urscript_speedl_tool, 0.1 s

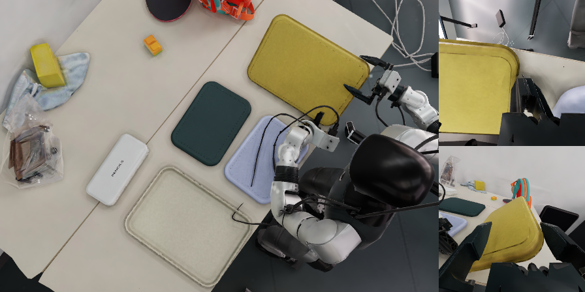R 366 1061 464, -86 3 51, 49 -23 84, 83. L 283 1205 360, 46 78 43, -34 60 -72, 0. Camera 1217, 0 97 24, 100 0 0

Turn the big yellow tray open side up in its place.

speedl(in_tool([0.114, -0.051, 0.024, -0.19, 0.34, -0.30]), a=5) # right
rq_move(44) # right
speedl(in_tool([-0.006, 0.003, 0.006, -0.02, -0.05, -0.02]), a=5) # left
rq_move(255) # left
